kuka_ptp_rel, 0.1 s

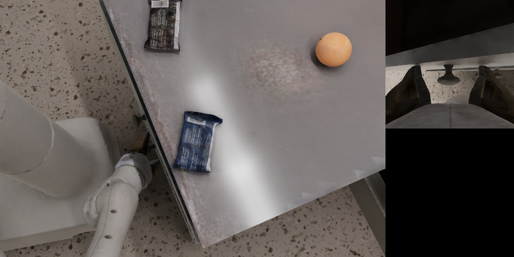R joints -53 66 70 133 59 -18 -77, 267 -10 -414, 38 62 -69, 15 -77 -62, 77. Camera 329 -299 625, 6 30 -95, 98 -19 0

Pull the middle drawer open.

PTP_REL {A1 -0.21, A2 0.21, A3 0.10, A4 -0.01, A5 -0.36, A6 -0.18, A7 -0.15}
GRIP(37.4)
